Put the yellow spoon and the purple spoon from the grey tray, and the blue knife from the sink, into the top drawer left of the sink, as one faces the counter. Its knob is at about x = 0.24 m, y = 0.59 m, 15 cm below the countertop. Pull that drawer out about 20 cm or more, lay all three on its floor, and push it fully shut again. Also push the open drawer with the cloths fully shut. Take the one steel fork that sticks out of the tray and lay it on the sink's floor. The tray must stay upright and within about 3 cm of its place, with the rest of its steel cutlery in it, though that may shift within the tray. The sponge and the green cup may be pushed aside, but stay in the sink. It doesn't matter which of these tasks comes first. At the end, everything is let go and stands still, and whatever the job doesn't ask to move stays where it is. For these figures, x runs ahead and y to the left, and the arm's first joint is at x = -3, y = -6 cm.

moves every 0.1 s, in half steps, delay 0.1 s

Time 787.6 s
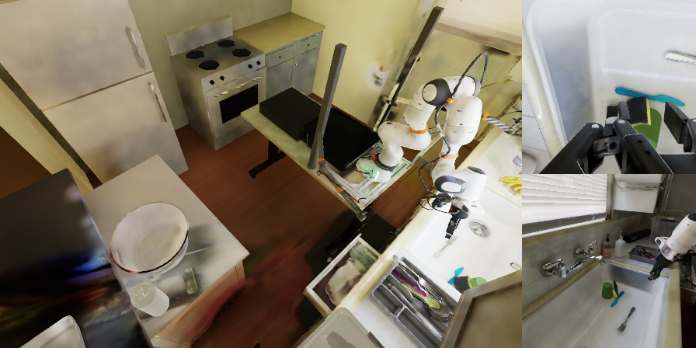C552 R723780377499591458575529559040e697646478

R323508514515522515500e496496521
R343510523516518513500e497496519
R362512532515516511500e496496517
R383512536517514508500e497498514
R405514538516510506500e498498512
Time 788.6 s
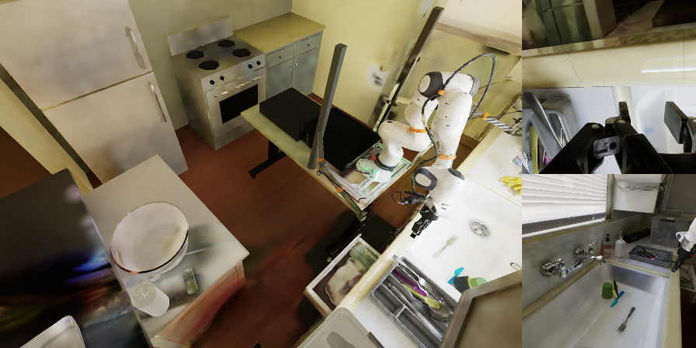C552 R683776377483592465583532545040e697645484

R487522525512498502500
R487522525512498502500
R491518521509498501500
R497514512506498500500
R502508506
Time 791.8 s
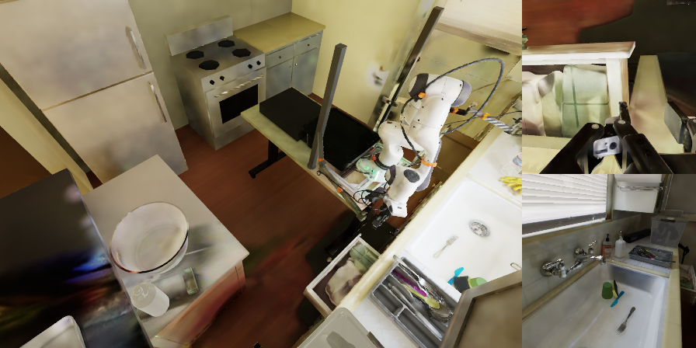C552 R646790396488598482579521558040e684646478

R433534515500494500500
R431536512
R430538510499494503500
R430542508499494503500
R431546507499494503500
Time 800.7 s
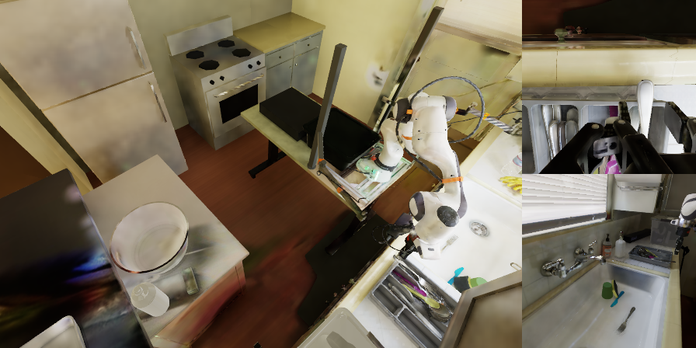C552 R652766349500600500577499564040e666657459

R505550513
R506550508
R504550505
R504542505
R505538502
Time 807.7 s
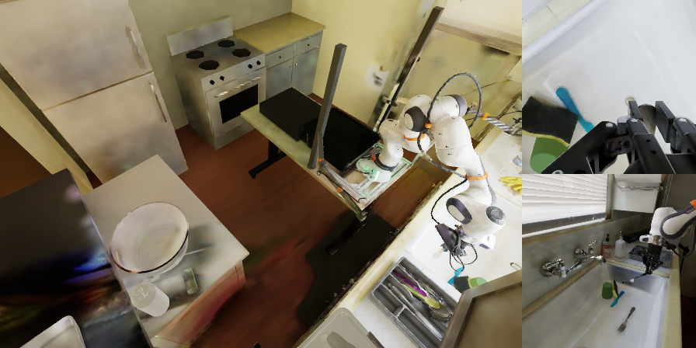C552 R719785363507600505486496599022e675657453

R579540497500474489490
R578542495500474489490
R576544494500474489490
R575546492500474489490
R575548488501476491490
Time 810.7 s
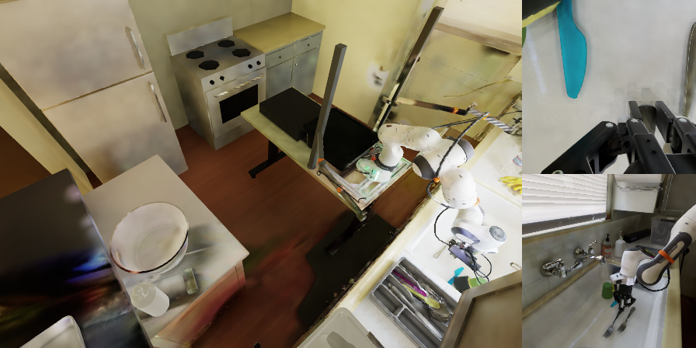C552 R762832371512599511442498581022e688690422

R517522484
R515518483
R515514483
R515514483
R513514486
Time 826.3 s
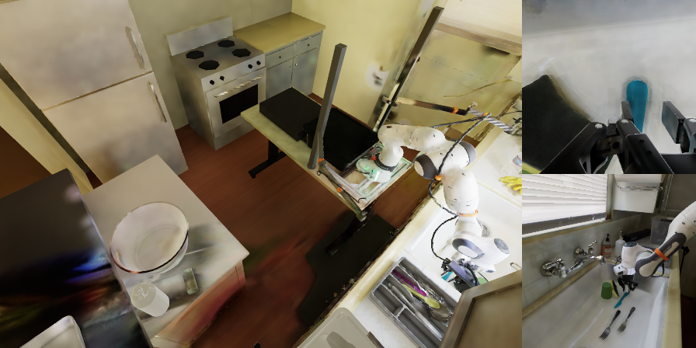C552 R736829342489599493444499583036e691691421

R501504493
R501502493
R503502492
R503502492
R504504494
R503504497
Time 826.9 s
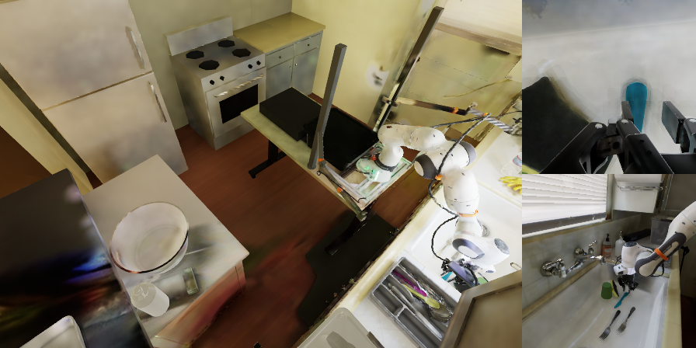C552 R736829341488599493444499583036e691691421

R504506498
R504506498
R502504499
hold
hold
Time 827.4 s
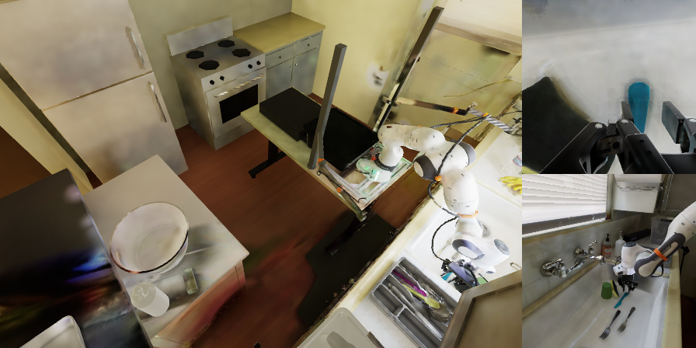C552 R737830341489599493444499583036e691692421

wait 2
R501508497
R502516495
R502518495
R502522495
R502522495
R502522495
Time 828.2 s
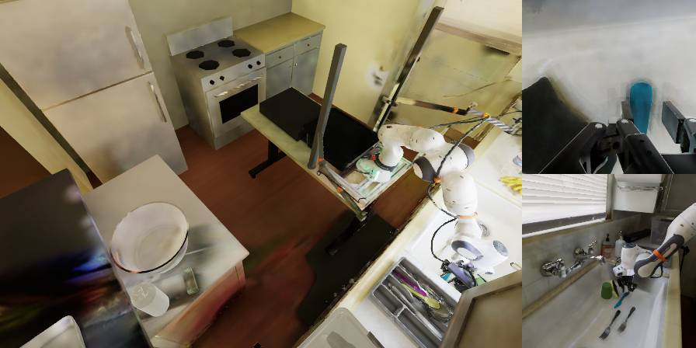C552 R737832341489599494445499583036e691694420

R500518494
R497516493
R496514491495500504500
R496512491495500504500
R496512491495500504500
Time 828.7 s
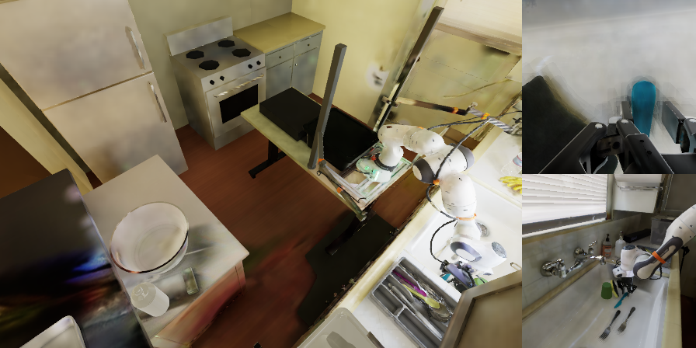C552 R737835341490599495445498583036e691696419

R496512491495500504500
R494510492494500502500
R494508492494500502500
R494506492494500502500
R494504492494500502500
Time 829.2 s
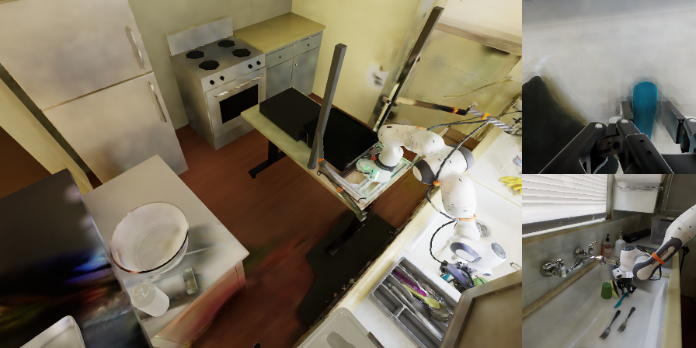C552 R738836341490599495445498583036e691697419

R494504492494500502500
R494504492494500502500
R496504491494500502500
R498504494
R498504496
R497504499
R498504501
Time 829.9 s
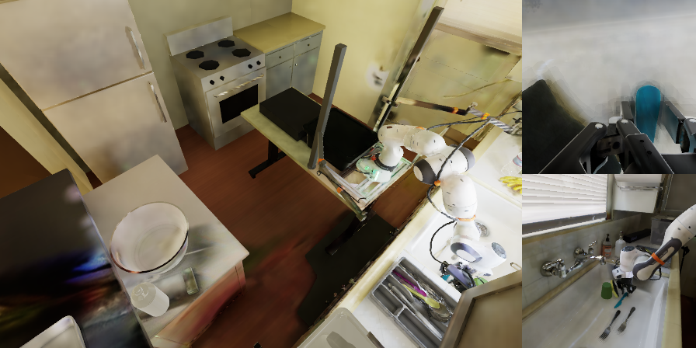C552 R737836340488599494444499583036e692697419

R498504501
R499504503
R500504504
R500504504
R500504504
R500504504
R500504504500500500465
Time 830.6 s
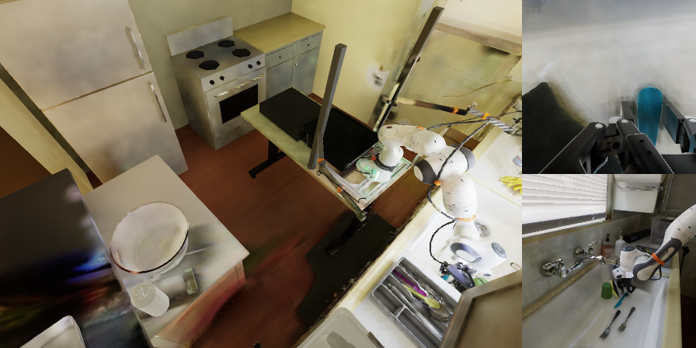C552 R737836340488599493445500583036e692697419

R500504504500500500465
R499504507501500502468
R498506510503500501478
R499506509503500501479
R499506509503500501479
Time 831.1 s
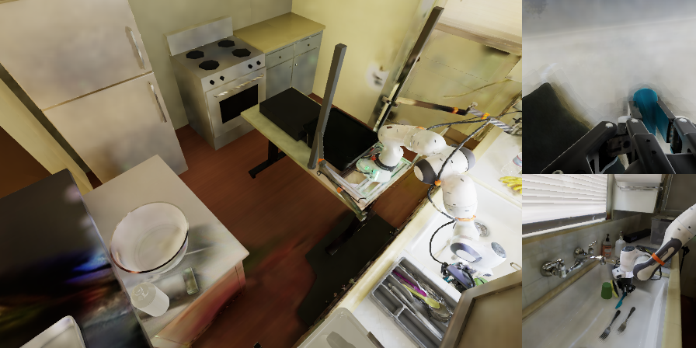C552 R737836339488599492445500583022e692695420

R499506509503500501479
R499506509
R499506509
R499506509
R499506509
R498490512
R495472513
R493438520
R495402528
R496360543500502500490
R499330559501504497490
R493362561
R500366582498510494490
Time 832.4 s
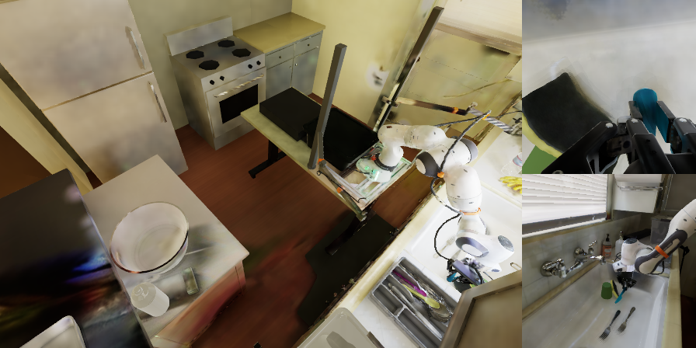C552 R739819340491599488445505584022e691685425

R512372599491516489490
R530378613483522479490
R536382622476526473490
R534388627475528472490
R530394626475528472490
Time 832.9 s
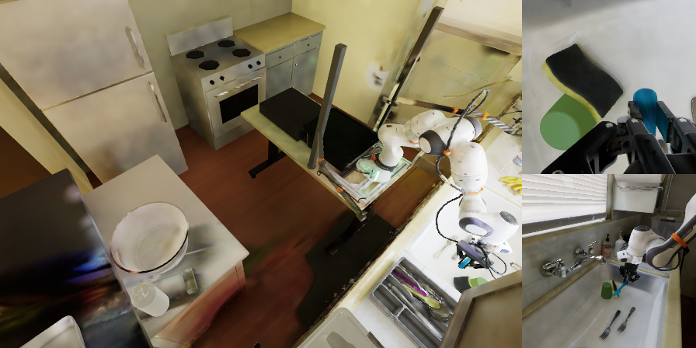C552 R746802351501598478457520588022e690669437

R520406613476524475490
R511418597481522480490
R495442570487516490490
R486462545492510497490
R485476526494504502490
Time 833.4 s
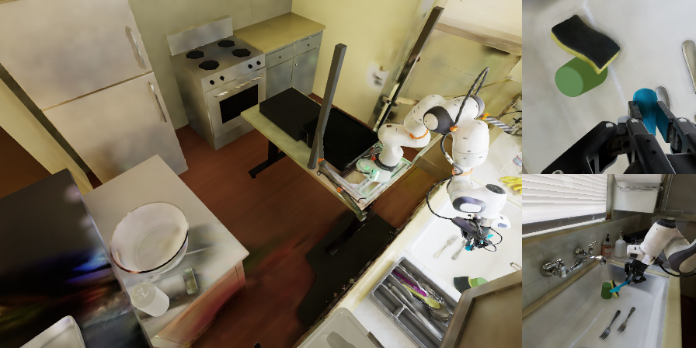C552 R753789366514593466474537589021e694656453

R485486517
R488490514
R490492513
R491490510
R494492507
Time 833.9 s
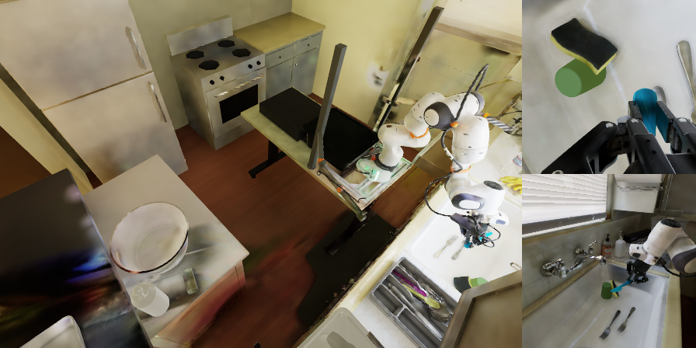C552 R752787368513593465475538589021e694654456

R495494504
hold
hold
hold
R504502498
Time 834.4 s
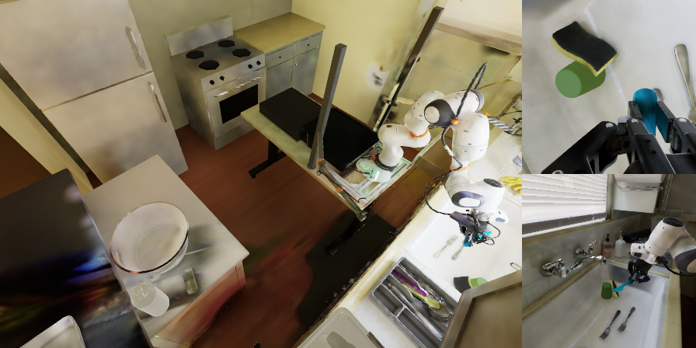C552 R751786369512592464474538589021e695653458

R504502498
R504502498
R504502498
R504502498
R504502498
R504502498
R507502501e498502494
R522502510502500495490e500502496
R545502524501498493490e502502495
R570502542502496488490e505502496
R594500564503494486490e507502497
R615498586505492481490e510502498
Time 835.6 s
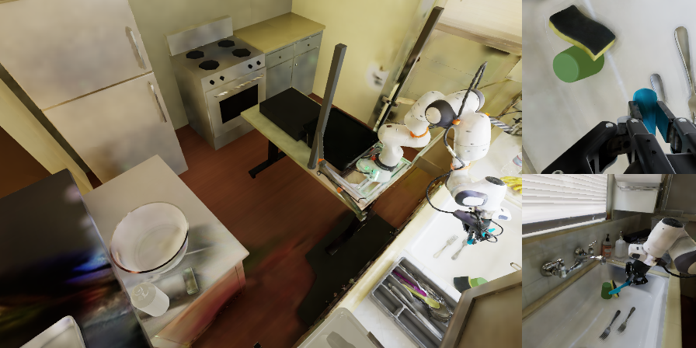C552 R759786373515592464474539589021e696653458

R629496610508490477490e511502500
R638492631509488475490e512500502
R640490651512488473490e512500502
R637486670516488471490e512500502
R630482688520486470490e512500503
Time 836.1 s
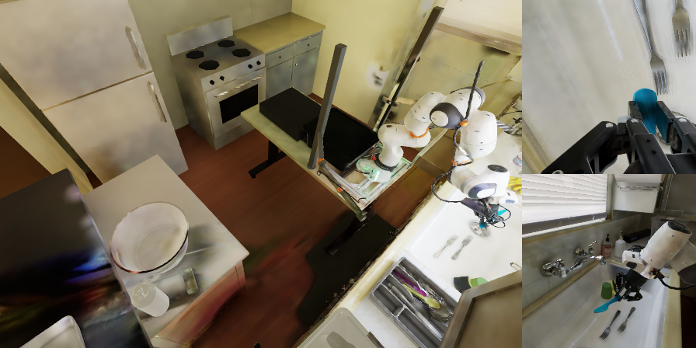C552 R786784397531590470473539588021e699653459

R618476702522484471490e510500504
R604474715526484474490e509498505
R587470722529484477490e509498505
R567468726532482478490e507498506
R547466723533482482490e505498507
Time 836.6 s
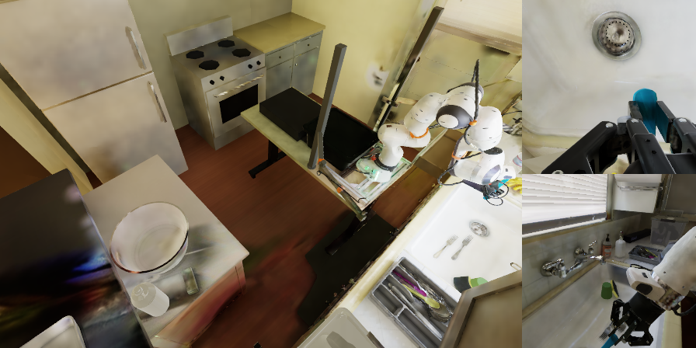C552 R809780439549586488469530590021e702652461

R526468715532482484490e505498507
R508468705532482489490e502498506
R493468690531484491490e502498506
R483470670528484495490e501496508
R474472650527486497490e502496510
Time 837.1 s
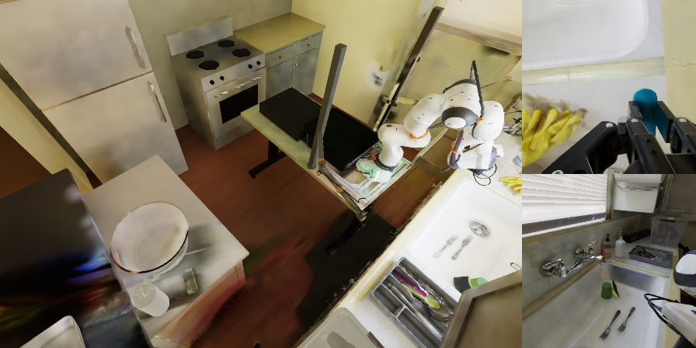C552 R814774485556582514458513590021e704652463

R471476625523488499490e501496513
R472480603518488501490e500496511
R478482577513492501490e499496507
R489486550509494501490e498498505
R491492525504498500490e496498502
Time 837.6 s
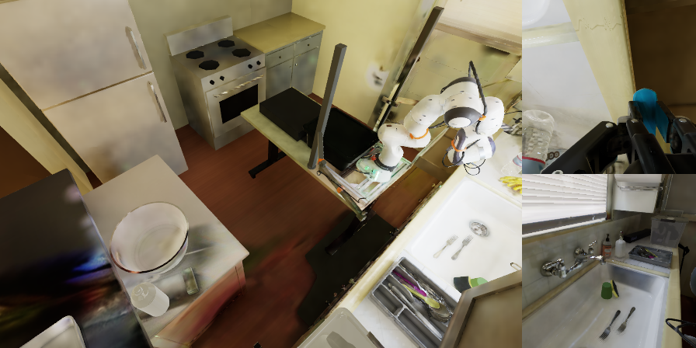C552 R809771505554579527451503587021e705651465

R496494506
R499496498
R500496496
R498496496
R498496496
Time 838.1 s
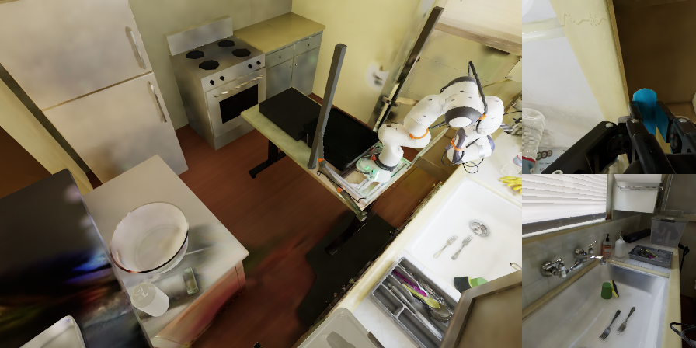C552 R809771506554579528451503587021e705651465

R499496498
hold
hold
hold
hold
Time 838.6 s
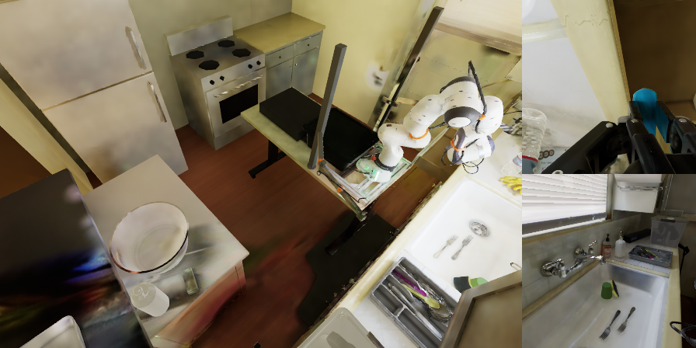C552 R809770506554579528452502587021e704651465

hold
hold
hold
R500516511504500500490
R502532525511502500490
R503550538516504502490
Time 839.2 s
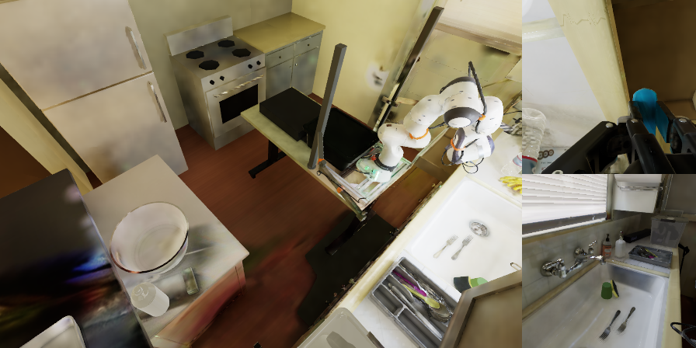C552 R809771506554579528452501588021e704652462

R503560553522504501490e515632314
R505564563525502502490
R508568566525504502490
R515568565524506505490e547652369
R521570565522508506490
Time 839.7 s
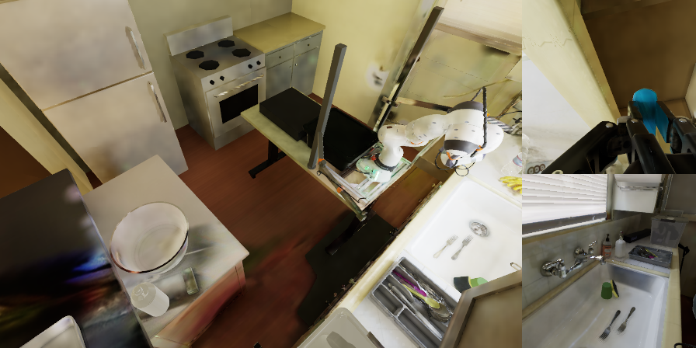C552 R807780513553577535454492588021e706668440

R526570561519510505490
R528572560518510506490
R529574559516510506490
R531576558515508509490
R530580557511508511490e581598485
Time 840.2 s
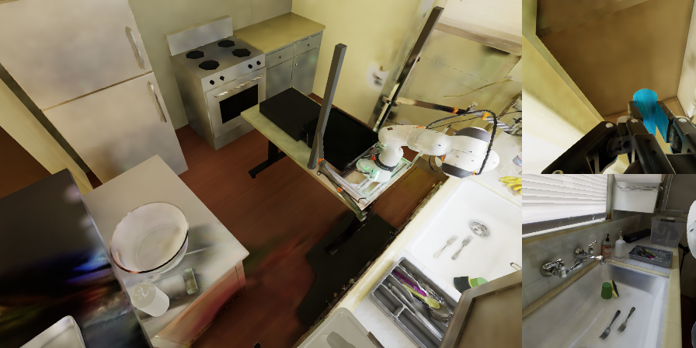C552 R808790523551576541458480589021e713688427

R532582554507508512490
R532586554501510513490
R531586552497510514490
R533588551494510518490
R534588549491510519490
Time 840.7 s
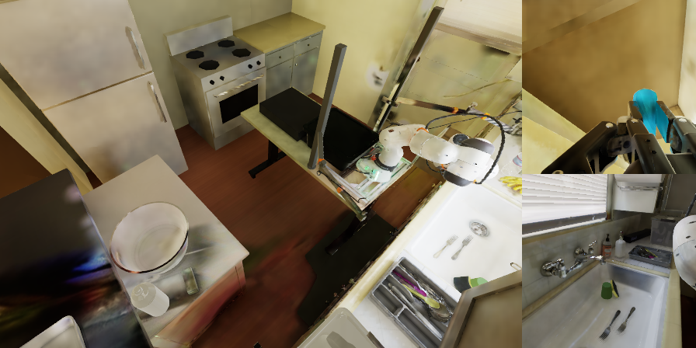C552 R812802533546578542464474589021e726701427

R536590544482510525490
R537590541477510527490
R541586535468506531490
R542582528459504532490
R544574516453500533490
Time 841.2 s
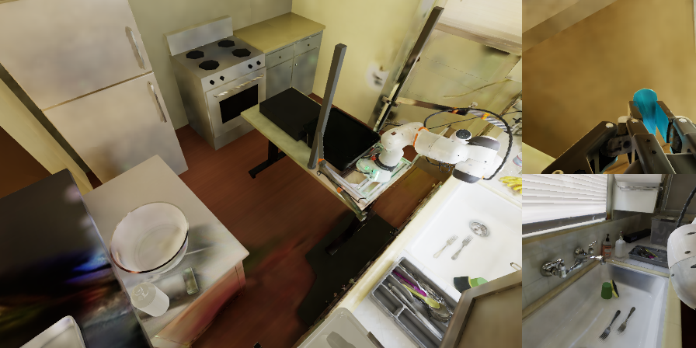C552 R817814540533589531473478594021e742704436

R544564505448498531490
R542558495445496530490
R541554489444494528490
R535554485448496526490
R529554486455496521490
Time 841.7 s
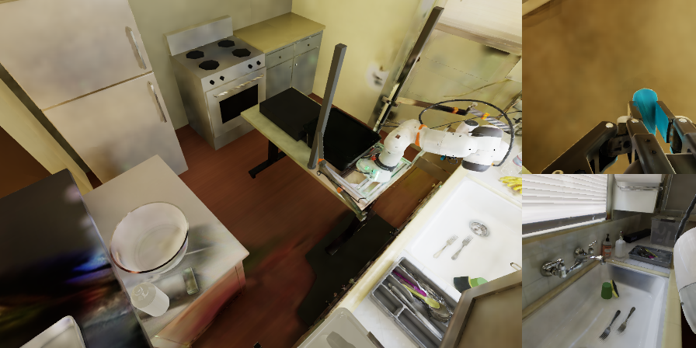C552 R823822542512599505474498597021e756704452

R522554484461498516490
R515548485469498513490
R510546487476500510490
R506544489480500509490
R502544490482502508490
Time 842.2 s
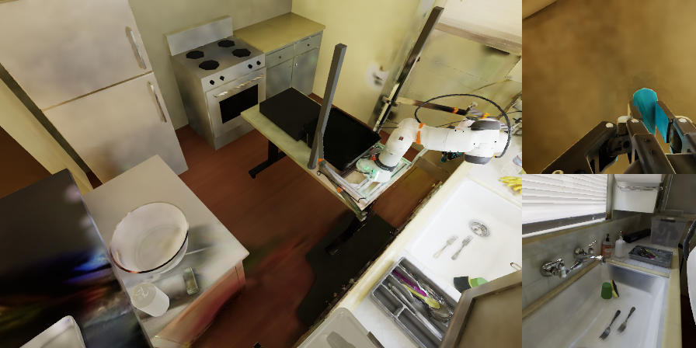C552 R825827541505599491473510596021e762705462

R501542491482502508490
R501542493480500509490
R501536493481500506490
R502530495484500504490
R502524495486500504490
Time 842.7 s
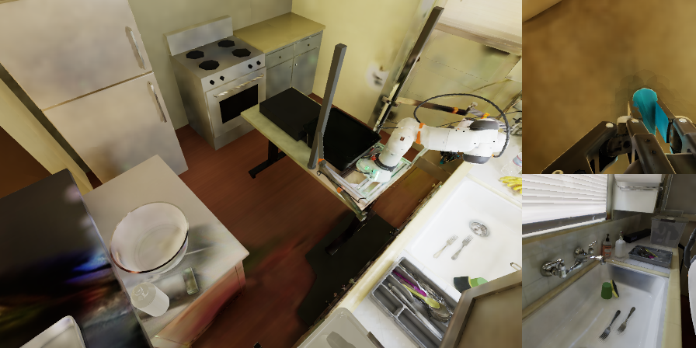C552 R825830541502599487473513596021e764707465

R501520493488500503490
R501520491488500503490
R501520491488500503490
R500516496490500502490
R502512499494500500490
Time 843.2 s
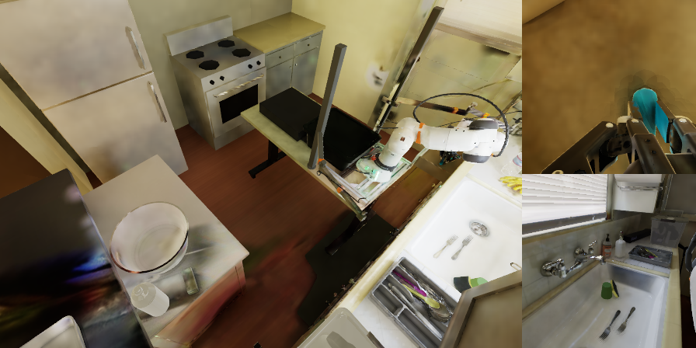C552 R825832540501599483473517595021e765708467

R503504501
hold
hold
R498498496
R497500497
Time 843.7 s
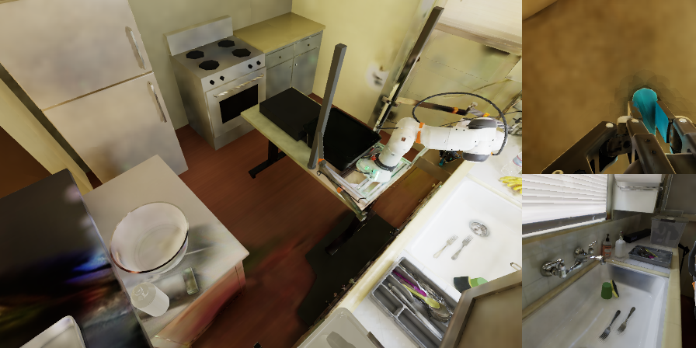C552 R826833540501598481473518595021e766709469

R497500497
R497498497
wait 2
R496498500
R496498502
R496498502
R494498502
R496498502500500500514
R496498502500500500514
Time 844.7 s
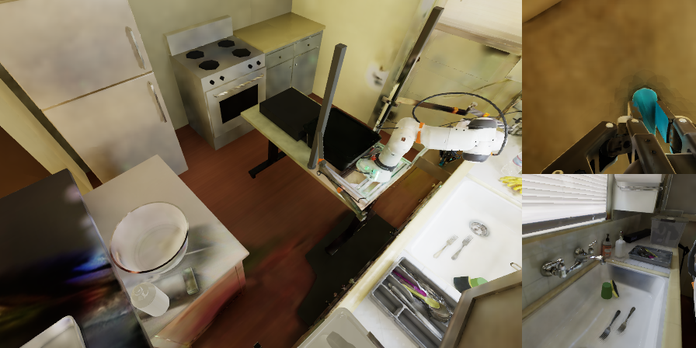C552 R826833540501598481474518595021e766709469

R499496503500498500514
R501496502500498500506
hold
hold
hold
